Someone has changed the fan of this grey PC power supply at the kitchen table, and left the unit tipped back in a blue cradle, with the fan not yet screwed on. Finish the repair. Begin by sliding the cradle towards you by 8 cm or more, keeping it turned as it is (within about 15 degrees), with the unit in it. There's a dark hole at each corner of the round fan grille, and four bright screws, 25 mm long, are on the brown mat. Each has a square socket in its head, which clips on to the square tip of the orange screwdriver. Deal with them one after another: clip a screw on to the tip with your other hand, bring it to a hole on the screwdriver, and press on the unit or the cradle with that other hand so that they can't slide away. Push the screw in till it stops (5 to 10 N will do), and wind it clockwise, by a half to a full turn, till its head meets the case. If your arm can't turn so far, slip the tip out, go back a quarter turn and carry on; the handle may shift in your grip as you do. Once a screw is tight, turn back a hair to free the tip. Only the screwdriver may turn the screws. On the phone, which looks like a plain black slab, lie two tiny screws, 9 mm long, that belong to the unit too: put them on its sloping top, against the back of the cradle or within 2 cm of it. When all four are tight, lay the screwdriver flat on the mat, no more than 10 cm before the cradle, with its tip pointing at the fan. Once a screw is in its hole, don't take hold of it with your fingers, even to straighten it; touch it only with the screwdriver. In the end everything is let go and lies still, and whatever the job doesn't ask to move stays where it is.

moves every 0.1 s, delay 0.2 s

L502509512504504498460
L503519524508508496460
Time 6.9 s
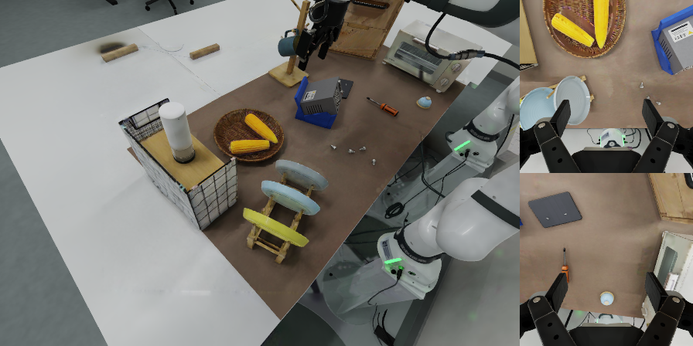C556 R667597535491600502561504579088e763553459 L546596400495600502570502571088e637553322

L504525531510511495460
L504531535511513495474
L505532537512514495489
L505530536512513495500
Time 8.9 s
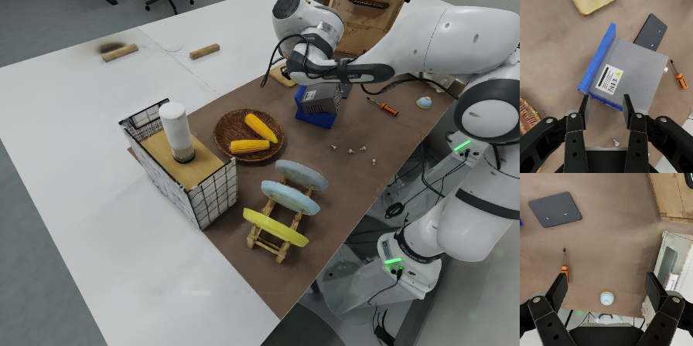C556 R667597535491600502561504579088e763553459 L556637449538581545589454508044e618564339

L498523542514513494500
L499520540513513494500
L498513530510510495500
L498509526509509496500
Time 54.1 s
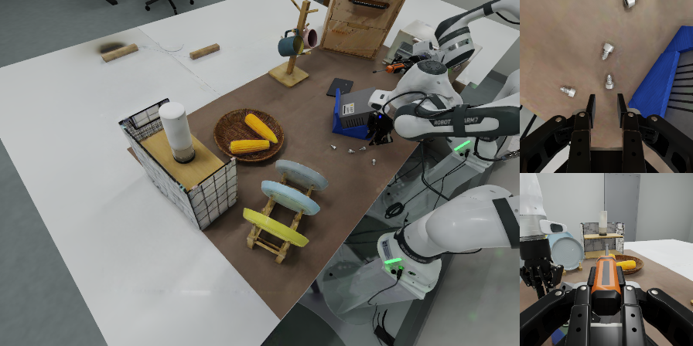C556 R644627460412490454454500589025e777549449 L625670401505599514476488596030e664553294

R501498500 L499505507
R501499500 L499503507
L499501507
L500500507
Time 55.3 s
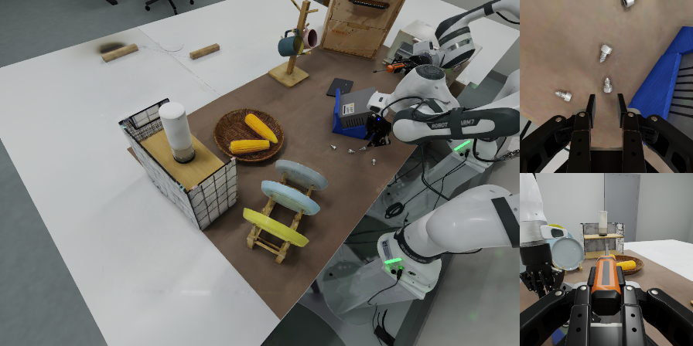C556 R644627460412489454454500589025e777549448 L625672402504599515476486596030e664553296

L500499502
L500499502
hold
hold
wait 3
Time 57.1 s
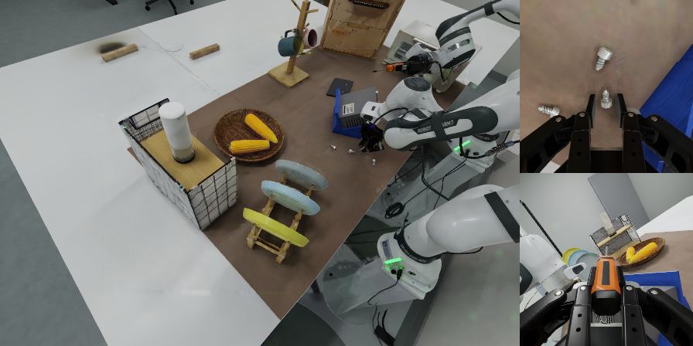C556 R644627461411489456458556572025e777549448 L625685405505599514475488596030e658551308

R499499497497499501490 L500507499
R499498496498499501490 L500505498501500501470
R499498496 L500504498501500501470
R499499497 L500504497501500501472
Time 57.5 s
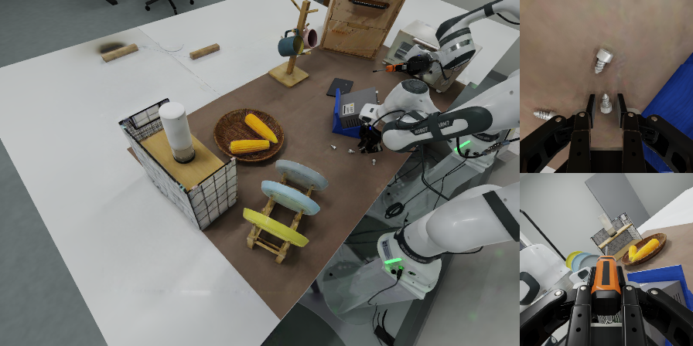C556 R645627461411489457459559569025e777549448 L625686405504599514475487596028e657551310

R499500498 L500504496501500501486
L500504496500500501486
L500504496500500501486
R499502501 L501504495
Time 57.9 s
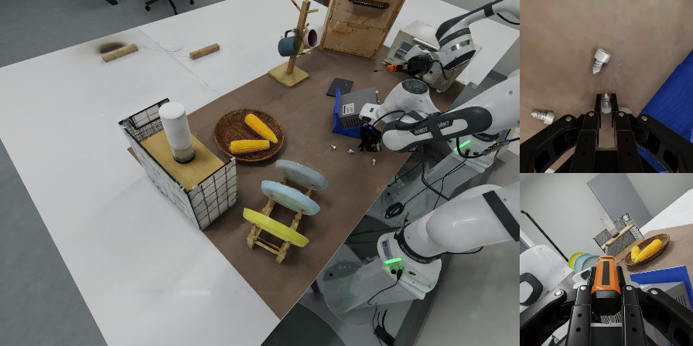C556 R645626460411488456458560568025e777549448 L625686406504599515474486596014e657551310

R499502501 L501504495
L501504495
L501504494
L501504494
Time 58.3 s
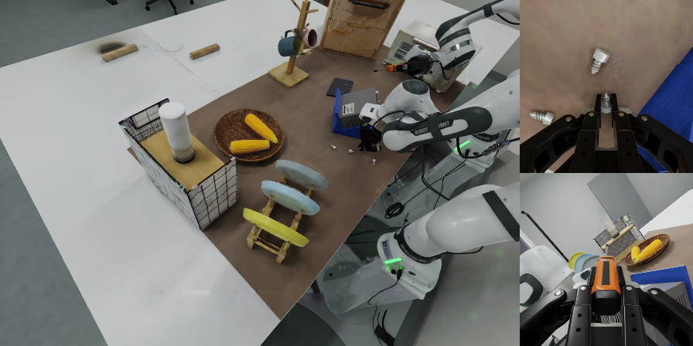C556 R645627460411488456458560568025e777549449 L625686406504599516475486596014e657551310

L501504494
L501504494
L501504494
L500490493
L500475491499501500490
L500472491
L499458494498505501490
L497449498498509502490
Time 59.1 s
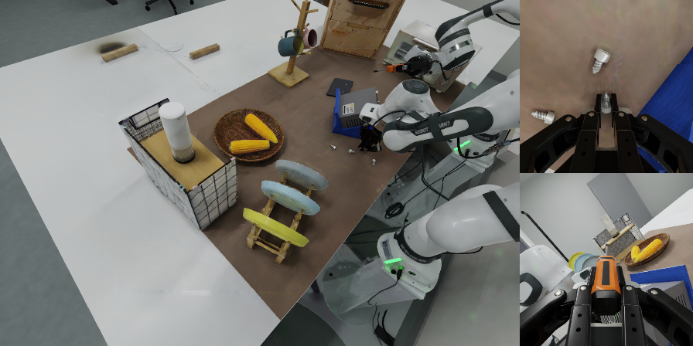C556 R645627460411488456458560568025e777549449 L625684405504599515475486596014e659551308

L496447501497510503490
L495444503497512504490
L494443504496514504490
L494442505495515504490
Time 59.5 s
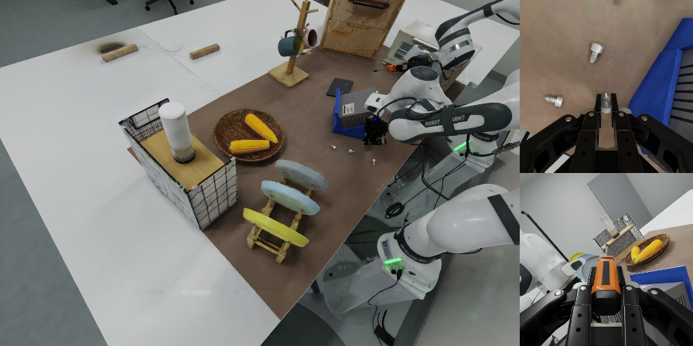C556 R644627460411488456458560568025e777549449 L625673406504599514484487598014e663552301

L492442508494516504490
L491443510494516504490
L490446511494515504490
L488449515494516504490
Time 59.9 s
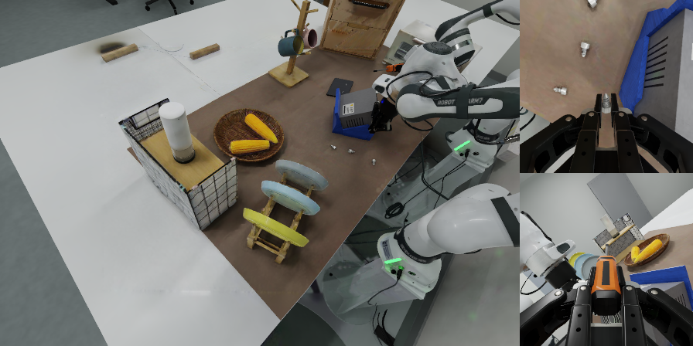C556 R644627460411488456458560568025e777549449 L625658410502599510500490599014e665552298

L486451519493516504490
L485456521493515503490
L483460527493515503490
L481464532492516503490
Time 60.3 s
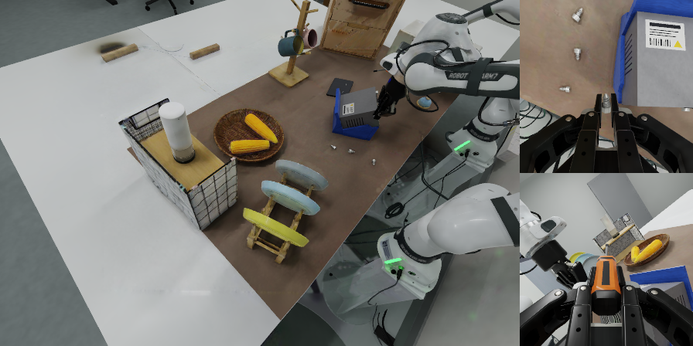C556 R644627460411488456458560568025e777549449 L623644416499600507519494598014e663552301

L480467533492515503490
L479469537492515503490
L479470539492515503490
L479472539493514504490
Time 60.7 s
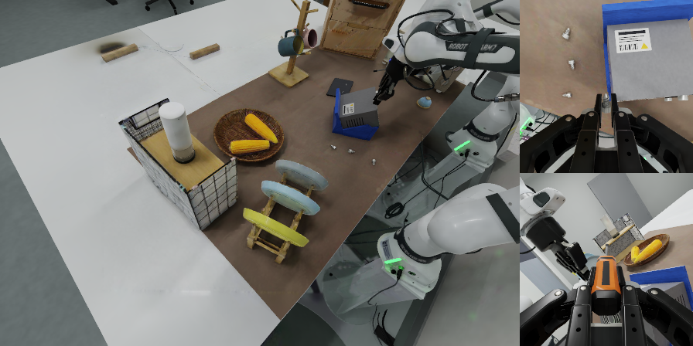C556 R644627460411488456458560568025e777549449 L620636424497600503533498594014e659551308

L482477530494510503490
L484480526494509503490
L485481521494508503490
L485481518494507503490
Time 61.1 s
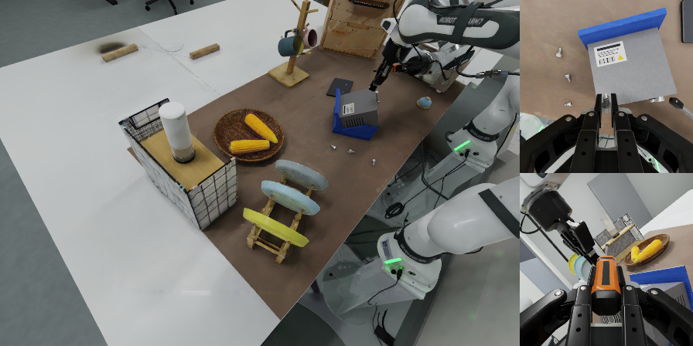C556 R644627460411488456458560569025e777549449 L616631434495600501545502589014e653551318

L486481516495506503490
L487483513495504503490
L488485510496503503490
L489486508496503502490
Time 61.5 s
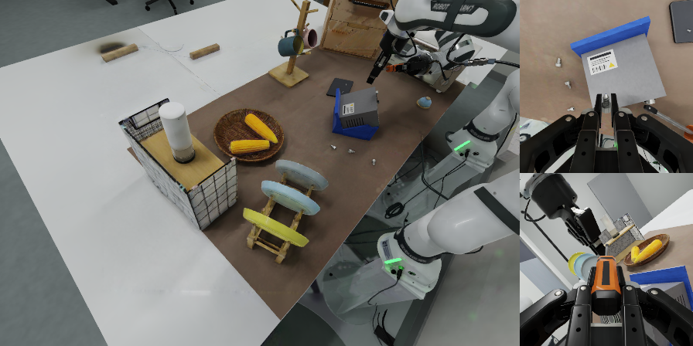C556 R644627460411488456458560569025e777549449 L615628440494600499551504586014e650552324

L489486506496503502490
L489486506496503503490
L489486505496502503490
L491488503495522502490
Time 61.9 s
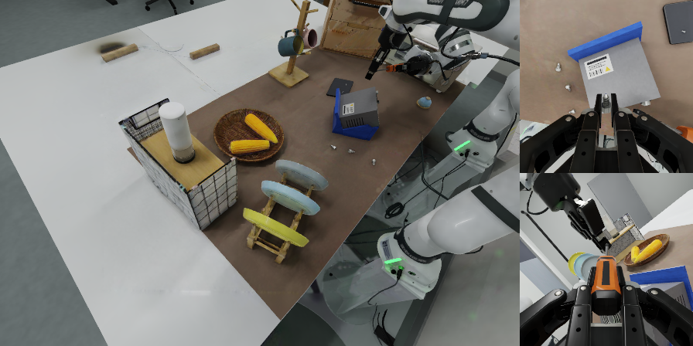C556 R644627460411488456458560569025e777549449 L613627443493600498555505584014e648553327

L492489501493542501490
L492491498492556500490
L492491497492563500490
L492491496492566500490
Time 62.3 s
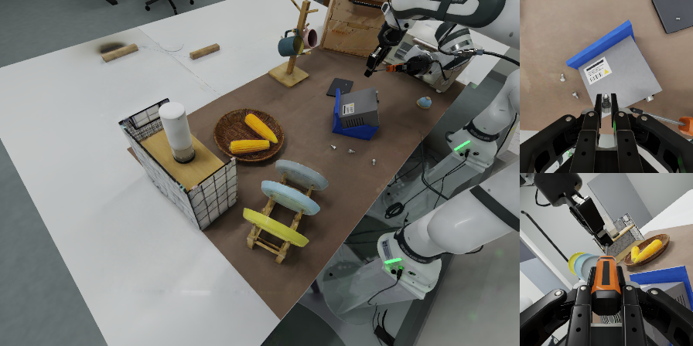C556 R644627460411488456458560569025e777549449 L613626445493600498579507560014e647553329

L492491496492567500490
L493491496493547500490
L493491495495526501490
L493491495496511501490
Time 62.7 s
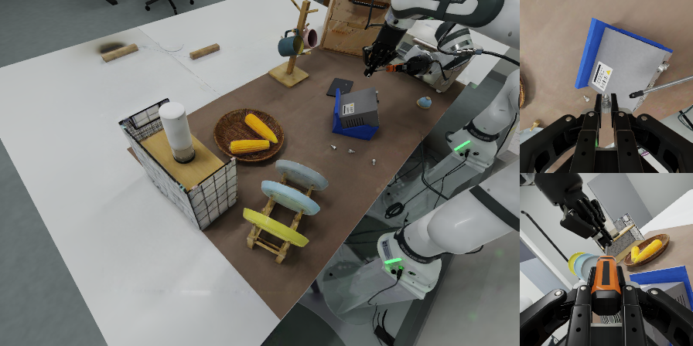C556 R644627460411488456458560569025e777549449 L613626445492600498600508499014e647553329

L493491495497504502490
L493491495497501502490
L492491495497500502490
L493492496497500502490
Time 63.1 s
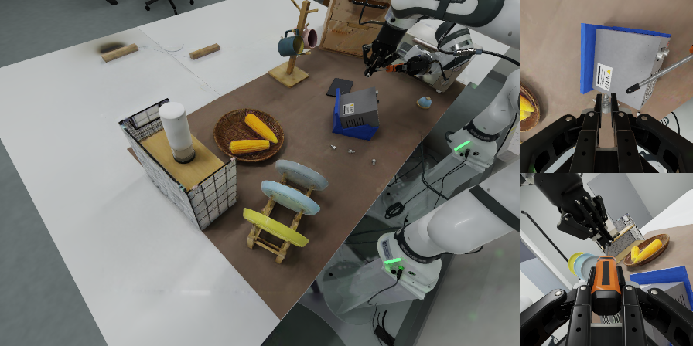C556 R644627460411488456458560569025e777549449 L613626445492600498599507489014e646553329

L495495498
L497498500
hold
hold
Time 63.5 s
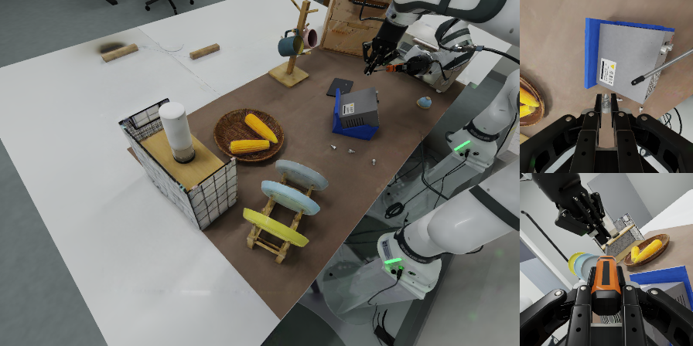C556 R644627460411488456458560569025e777549449 L611624444491599495599509489014e646554330

hold
hold
hold
hold
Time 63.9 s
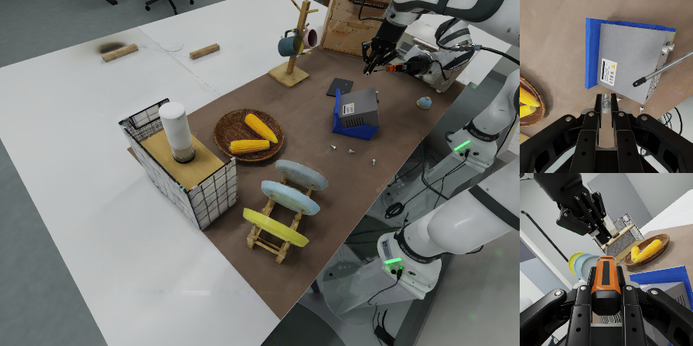C556 R644627460411488456458560569025e777549449 L611624444491599495599509488014e646554331

R500500499511501506490 L501500499502480501490
R500500499522503511490 L501500499504461502490
R500500499530504516490 L501500499506445502490
R500500500534504518490 L501500499506438503490
R501500501531503517490 L501500499507435503490
R501500501527502515490 L501500500507434504490
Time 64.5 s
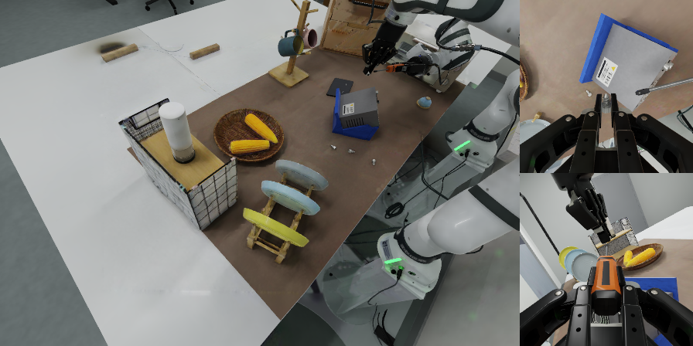C556 R644627460411488456454534582025e777549449 L611624444491599494594510532014e646554331

R501500501518501510490 L500500500507434504490
R501499501510500506490 L500500500507433504490
R501498501504499504490 L500500500507433504490
R501498501502499503490 L500500500507433504490
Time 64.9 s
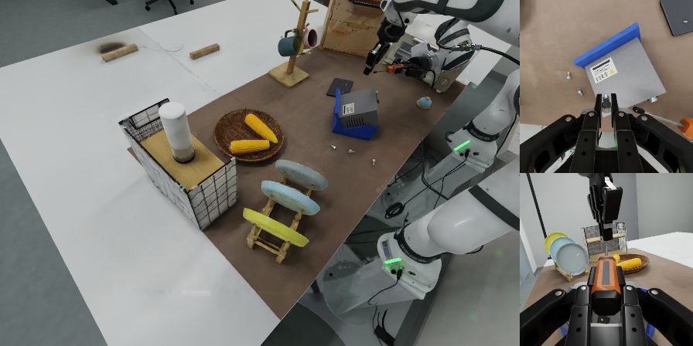C556 R644628460411488455454510588025e776550449 L611624443492599494546509588014e646554331

R500498502 L500500500507433504490
R500498502 L500500500507433504490
R500498501 L500500500506447504490
L499500499504461503490
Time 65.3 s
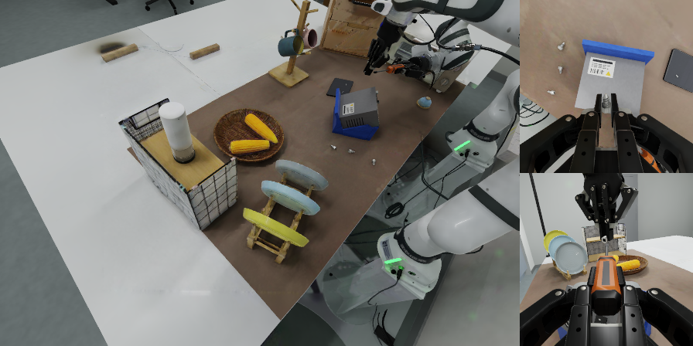C556 R644627460412487455454508588025e776550449 L611624444492600494481504598014e646554331

L499500499503476502490
L499500499502486502490
L499500499501493501490
L499500499501496501490
